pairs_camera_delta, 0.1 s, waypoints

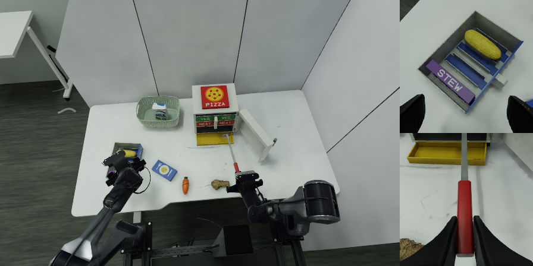R 165 178 978, -19 -47 86, 98 -16 13, 14. L -298 144 915, -36 -2 93, 81 -50 31, 78. Camera 1038, -2 -48 -88

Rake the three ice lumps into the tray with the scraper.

R: position x=-21 y=-14 z=+27 rotation rx=-0.4 ry=+6.7 rz=+4.6 grip=-14 | L: position x=+2 y=-9 z=-1 rotation rx=+1.9 ry=+1.0 rz=-0.5 grip=+1
